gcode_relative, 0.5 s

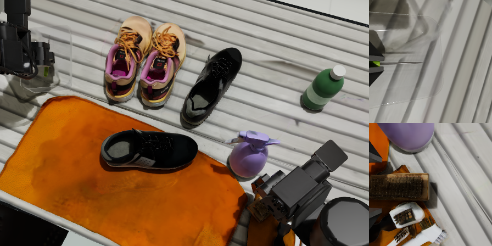R 307 -131 75, 0 0 -100, -54 -84 0, 62. L 477 508 52, 39 15 -91, 35 -94 0, 8. Camera 163 16 826, 32 11 -94, 33 -94 0

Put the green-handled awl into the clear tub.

T1 G91 G1 X-0.5 Y0.2 Z-18.0 A-0.1 B0.1 C0.0 S62.2
T2 G91 G1 X0.0 Y0.4 Z-6.3 A0.0 B0.0 C0.0 S0.0
